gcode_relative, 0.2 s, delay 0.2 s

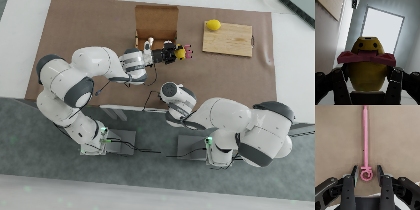R 209 -62 14, 15 -5 -99, -30 -95 0, 40. L 445 -100 204, 30 -96 1, 24 8 97, 59. Camera -141 -8 1182, 26 1 -97, 8 -100 1

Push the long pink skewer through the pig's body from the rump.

T1 G91 G1 X-0.2 Y0.4 Z-0.2 A0.0 B0.0 C0.0 S40.3
T2 G91 G1 X0.3 Y0.1 Z-0.3 A0.0 B0.0 C0.0 S19.4
